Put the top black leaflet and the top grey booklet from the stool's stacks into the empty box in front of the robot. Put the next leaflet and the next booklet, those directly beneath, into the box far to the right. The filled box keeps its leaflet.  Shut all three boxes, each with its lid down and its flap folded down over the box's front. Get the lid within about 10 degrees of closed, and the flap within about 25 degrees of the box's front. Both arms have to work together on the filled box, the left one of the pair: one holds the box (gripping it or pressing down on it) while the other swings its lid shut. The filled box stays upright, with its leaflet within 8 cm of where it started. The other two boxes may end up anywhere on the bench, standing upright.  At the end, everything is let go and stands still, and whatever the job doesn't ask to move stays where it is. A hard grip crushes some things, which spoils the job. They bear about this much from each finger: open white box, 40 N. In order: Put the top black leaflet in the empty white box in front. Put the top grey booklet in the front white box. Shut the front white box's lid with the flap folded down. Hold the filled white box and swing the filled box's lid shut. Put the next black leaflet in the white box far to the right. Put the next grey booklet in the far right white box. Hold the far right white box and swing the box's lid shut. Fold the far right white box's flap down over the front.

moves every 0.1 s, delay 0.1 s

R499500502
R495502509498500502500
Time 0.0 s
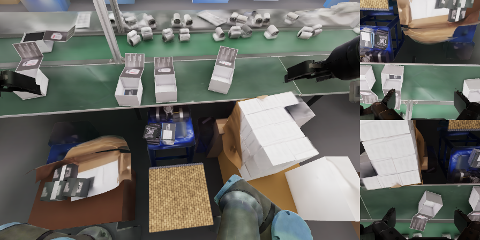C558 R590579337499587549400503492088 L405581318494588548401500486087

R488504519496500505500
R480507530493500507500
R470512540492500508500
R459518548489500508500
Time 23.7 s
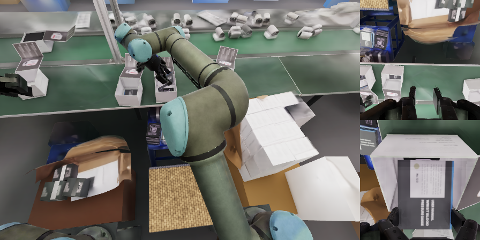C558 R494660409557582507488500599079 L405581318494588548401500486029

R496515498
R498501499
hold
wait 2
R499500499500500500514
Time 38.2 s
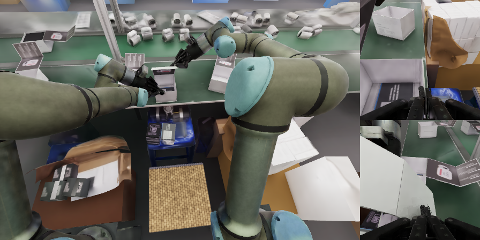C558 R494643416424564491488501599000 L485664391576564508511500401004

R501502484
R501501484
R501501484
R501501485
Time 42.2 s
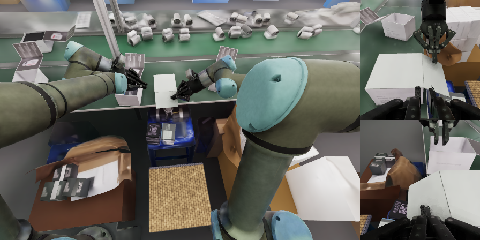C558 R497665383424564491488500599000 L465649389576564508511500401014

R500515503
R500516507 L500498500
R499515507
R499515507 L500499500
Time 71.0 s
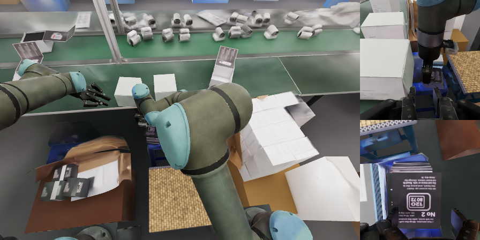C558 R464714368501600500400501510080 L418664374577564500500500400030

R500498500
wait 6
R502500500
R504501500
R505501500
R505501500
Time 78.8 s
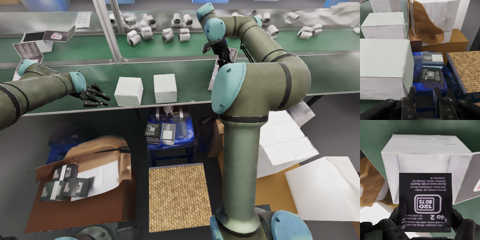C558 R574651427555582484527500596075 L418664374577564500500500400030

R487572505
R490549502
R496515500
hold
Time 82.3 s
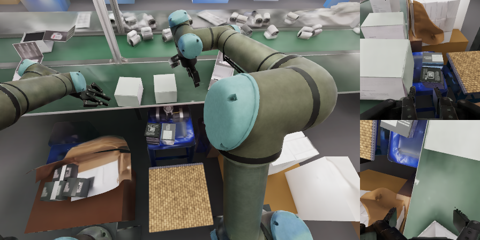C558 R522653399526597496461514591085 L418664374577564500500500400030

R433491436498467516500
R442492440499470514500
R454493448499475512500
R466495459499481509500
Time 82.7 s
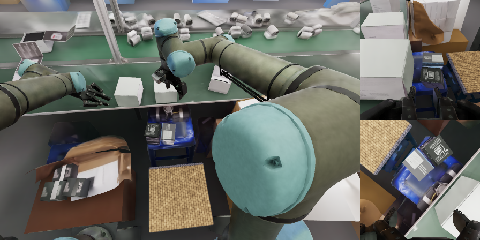C558 R498650376507600500426505567085 L418664374577564500500500400030

R480497474500488506500
R491499488500495502500
R499500497
hold
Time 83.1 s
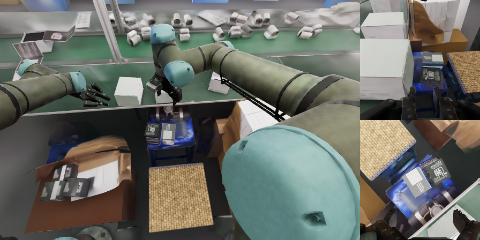C558 R492649367500600500417500556085 L418664374577564500500500400030

hold
hold
R500510503500498500500
R498535507500492500500
R496568512500483500500
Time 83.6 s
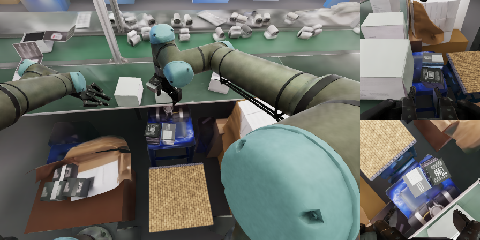C558 R491651368500600500416500555085 L418664374577564500500500400030

R496597511500476500500
R498612506500472500500
R502615498500471500500
R505605491499473500500
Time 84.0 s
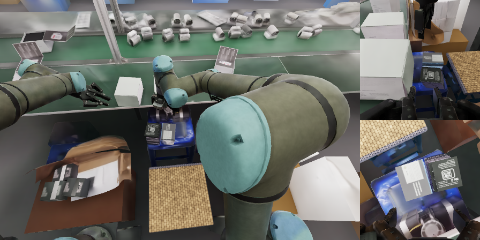C558 R490684371500600500404500528085 L418664374577564500500500400030

R507585487499478500500
R505555489500486500500
R503526494500493500500
R501507498
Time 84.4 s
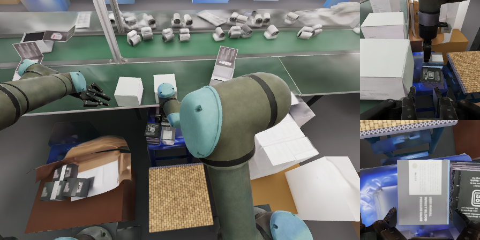C558 R492712368500600500400500503085 L418664374577564500500500400030

hold
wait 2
R500501500
R500502500
R500503500
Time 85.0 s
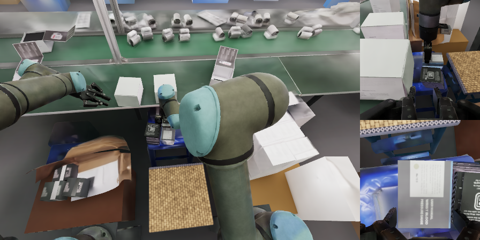C558 R492713367500600500400500502085 L418664374577564500500500400030

R500503500
R500502500
hold
hold
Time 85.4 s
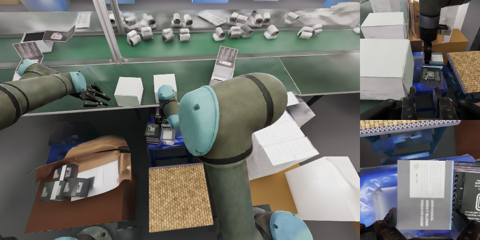C558 R492714367500600500400500502085 L418664374577564500500500400030

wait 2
R501500500500501500487
R501500500500501500487
R501500500500500500488
R500500500500500500493
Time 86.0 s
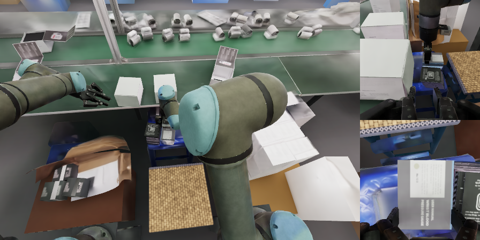C558 R492714367500600500400500503079 L418664374577564500500500400030

R500500500500500500493
R500500500500500500493
hold
hold
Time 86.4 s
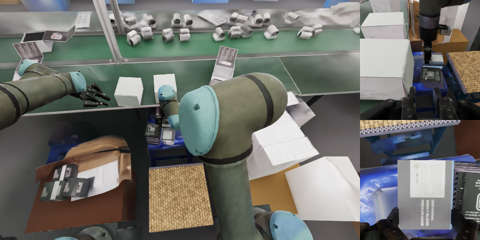C558 R492714367500600500400500502079 L418664374577564500500500400030

R499492502500503500490
R497469507500509500490
R495436512500517500490
R494406514501523500490
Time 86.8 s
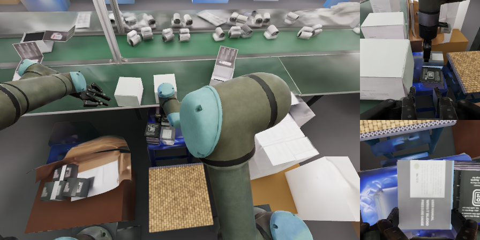C558 R491708368500600499400500509079 L418664374577564500500500400030

R496388509501528500490
R500382501501529500490
R503387493500527500490
R504406488500522500490
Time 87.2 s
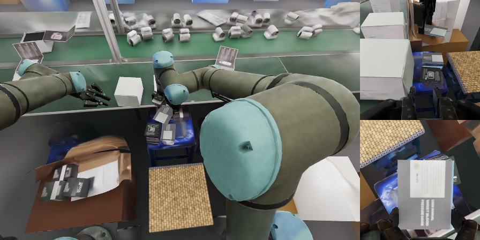C558 R491670370500600500409500542079 L418664374577564500500500400030

R503437490500515500490
R502471495501507500490
R500492499
hold
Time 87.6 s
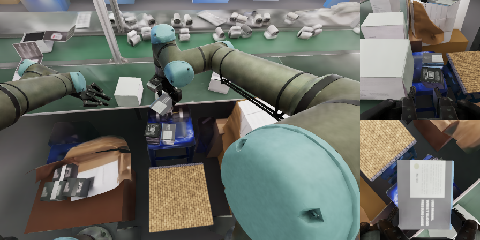C558 R492649367500600499418500557079 L418664374577564500500500400030

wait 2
R503499504500502499490
R513500515500507497490
R528501533500515493490
R546503549500523489490
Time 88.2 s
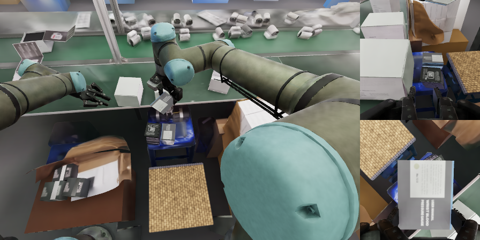C558 R494649370502600500421502561079 L418664374577564500500500400030

R560502560501530486490
R573502566502534484490
R583502568504537482490
R592502567505538480490
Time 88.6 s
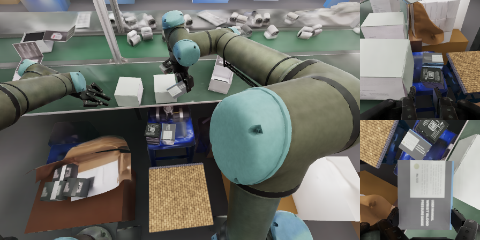C558 R516649392520598498450512586079 L418664374577564500500500400030

R596502562506538479490
R597501555506536480490
R593501546506532481490
R586500538506528483490
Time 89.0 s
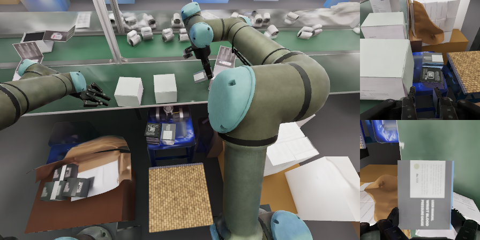C558 R549649415542590491497511599079 L418664374577564500500500400030

R573500529506523485490
R557500520505518488490
R536501511503511492490
R517501505501505496490
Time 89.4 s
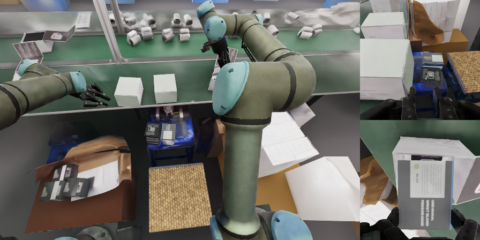C558 R574648426554583485526501597079 L418664374577564500500500400030

R504502501
hold
R501502501
hold
hold
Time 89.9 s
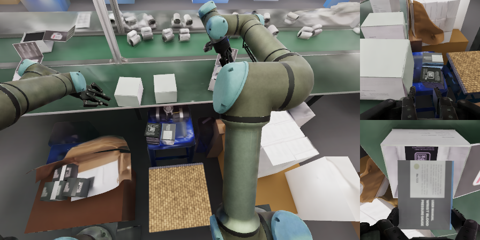C558 R576648426555582484528500596079 L418664374577564500500500400030

hold
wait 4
R497520502
R491558503
R488574503
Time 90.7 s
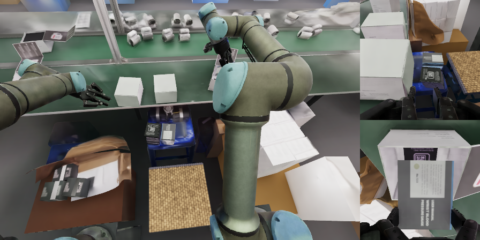C558 R576653427555582484528500596079 L418664374577564500500500400030

R491550500
R496516500
R498501499
hold
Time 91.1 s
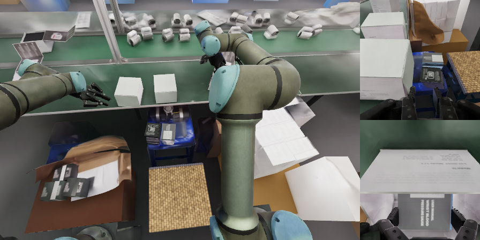C558 R574669428555582484528500596079 L418664374577564500500500400030

hold
hold
hold
R499499500500500501514
hold
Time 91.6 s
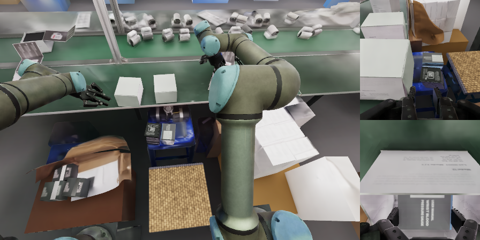C558 R573669427555582484528500596079 L418664374577564500500500400030

R500494500
R502488500500500500495
R502483500500500500460
R501482501500500500460
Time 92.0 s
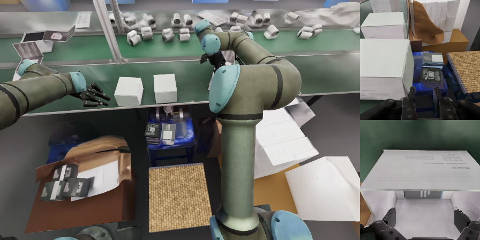C558 R573667427555582483528501596083 L418664374577564500500500400030

R501482501501500500460
R501482501501500500466
R501482500500500500482
R501484500500500500491
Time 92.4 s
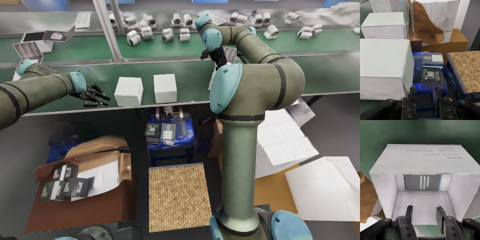C558 R573661427555582484528500596034 L418664374577564500500500400030

R501489501
R501495501
hold
hold
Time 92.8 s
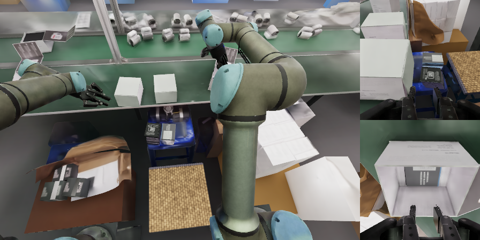C558 R573657427555582484528500596030 L418664374577564500500500400030

R502498503500500503500
R503494508501501511500
R505487515504501520500
R505479522507500526500
R505474524509498524500
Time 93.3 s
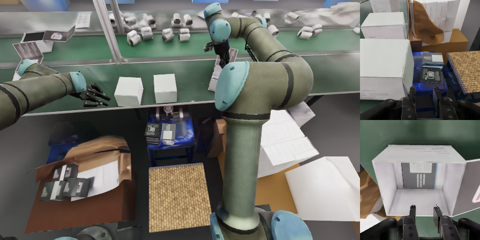C558 R574656430545588484529503596030 L418664374577564500500500400030

R503478519507498517500
R502488509504499508500
R501496503
hold
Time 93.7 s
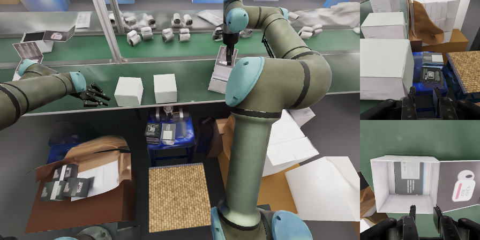C558 R575648437523597492527501596030 L418664374577564500500500400030

hold
hold
R500502501499499502500
R498506503499499506500
R497511507498498512500
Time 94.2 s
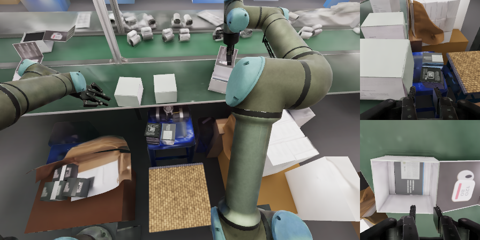C558 R575648437522597492526501596030 L418664374577564500500500400030

R495517510497498518500
R495519514497497523500
R494518517499497527500
R495514521501497530500
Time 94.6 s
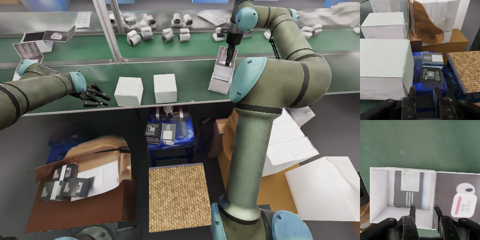C558 R573653440503599489523510597030 L418664374577564500500500400030

R496509525504498532500
R499503528506499532500
R503497530508500532500
R508490531510500530500
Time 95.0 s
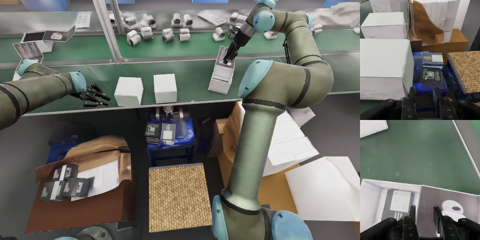C558 R572656448464593492515514598030 L418664374577564500500500400030

R512486531512501528500
R515485528512503524500
R516486524511503519500
R514488518508503514500
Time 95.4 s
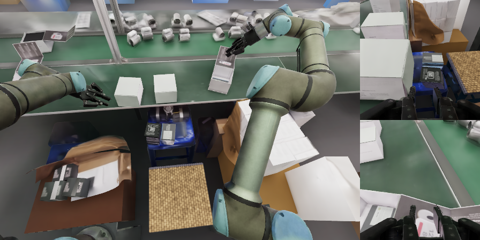C558 R576650461431572505513505599030 L418664374577564500500500400030

R510492511506502509500
R505498505502501504500
R501502501
hold
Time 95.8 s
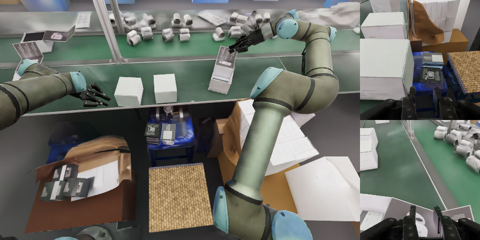C558 R579647464424564511515500599030 L418664374577564500500500400030

R499503500
hold
R499502500
R499502499
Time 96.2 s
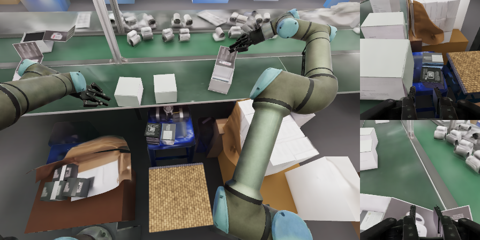C558 R579647465424564511515500599030 L418664374577564500500500400030

hold
hold
hold
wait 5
L501493501
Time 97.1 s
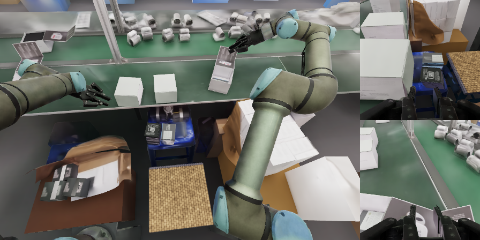C558 R579648464424564511514500599030 L418664374577564500500500400030

L502479501502500500500
L503472502
L502480501
L501494501
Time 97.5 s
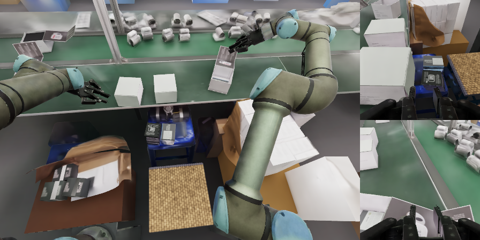C558 R579647464424564511514500599030 L419657374577564501500502400030

hold
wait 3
L504499505
L515498518500502501500
L533498536500503501500
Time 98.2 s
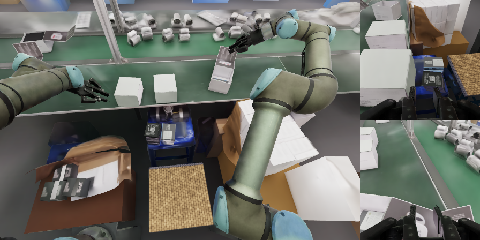C558 R579647464424564511514500599030 L419656375577564501500502400030

L554499552500505501500
L574499563499506501500
L594498568499507501500
L613499567499508501500
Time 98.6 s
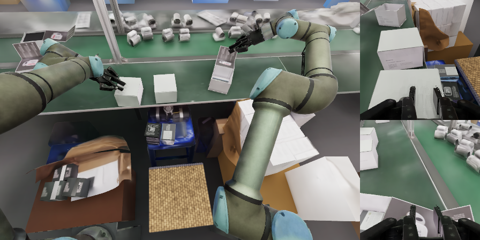C558 R579647464424564511514500599030 L440655395576565497494502400030

L629501559499508501500
L640502549499508500500
L646503534499508500500
L646504519500508500500
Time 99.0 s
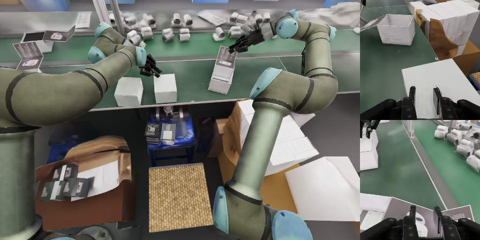C558 R579647464424564511514500599030 L479654415575566489485501401030

L639504504499508500500
L625505493499506499500
L605504487499505499500
L580504486499504499500
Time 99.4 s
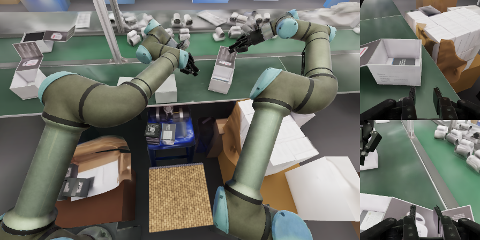C558 R579647464424564511514500599030 L535655420574565481475501403030

L549503489499503500500
L521504494
L505503498
L500503501
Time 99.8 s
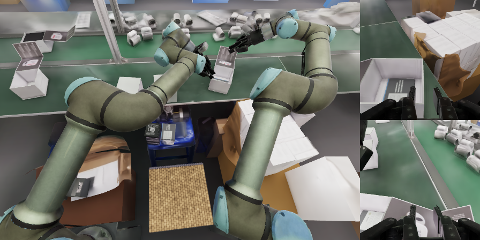C558 R579647464424564511514500599030 L552655417573564478472500404030

L500503500
L500503500
L499503500
hold
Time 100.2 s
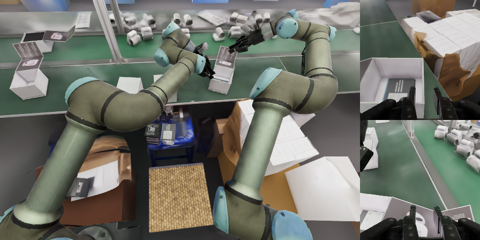C558 R579647464424564511514500599030 L552656417573564478472500404030

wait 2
L509509497
L526525491
L533531488
L522521492
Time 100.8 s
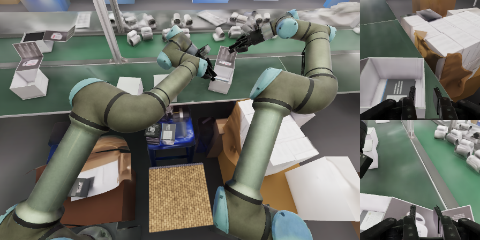C558 R579647464424564511514500599030 L555659417573564478472500404030

L507507498
hold
hold
hold
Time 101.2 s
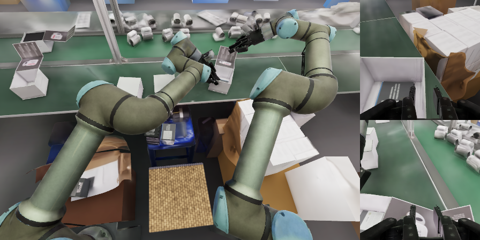C558 R579647464424564511514500599030 L561665415573565478472500404030

hold
L500499500500501500470
L500499499500501500470
L500499499500501500472
L500500500500500500488
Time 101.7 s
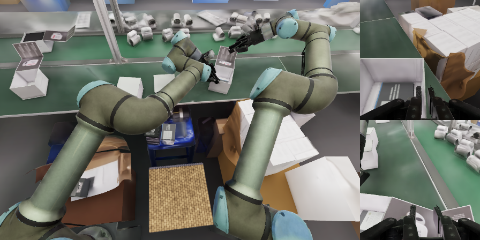C558 R579647464424564511514500599030 L561664415573565478471500404008

L500493500
L500487500
L500482500
L501483501
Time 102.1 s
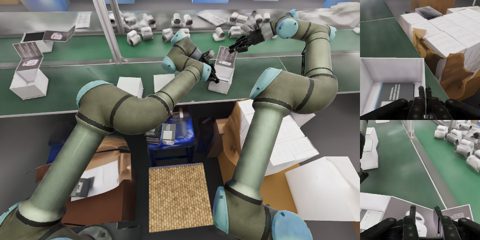C558 R579647464424564511514500599030 L561663414573565477471499404004

L501489500
L500494500
L500496500
L500497500
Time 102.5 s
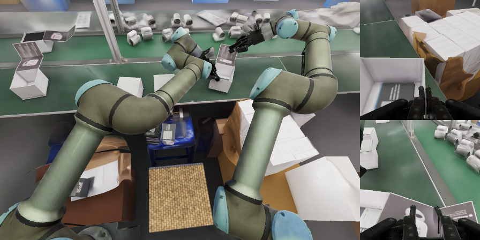C558 R579647464424564511514500599030 L561660414573565477471499404004

L500497501
L500497501
L500497500
hold
hold
